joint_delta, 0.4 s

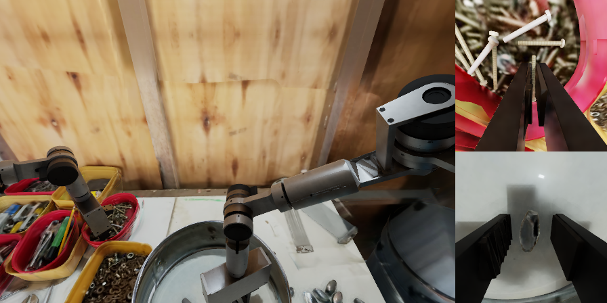R joints 31 96 -30 -61 113 60 60, 481 -12 31, 0 0 -100, 42 -91 0, 41. L joints -11 31 -4 -89 -87 76 -11, 660 391 52, 1 0 -100, -68 -73 -1, 5. Base. Camera 253 2 638, 82 1 -57, 0 -100 -1

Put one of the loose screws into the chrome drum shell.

R524492506487511515500499 L475494489488487537493495
